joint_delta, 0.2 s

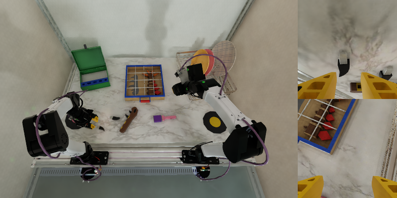R joints 18 79 66 -40 -5 -9, 349 -197 194, 55 23 -80, 43 -90 4, 55. L joints 17 85 44 -60 19 -54, 187 302 46, -7 -37 -93, 95 -30 5, 27. Camera -116 -2 854, 51 -2 -86, -1 -100 2

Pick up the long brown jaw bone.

R547533500496417320505 L501480508435500500501
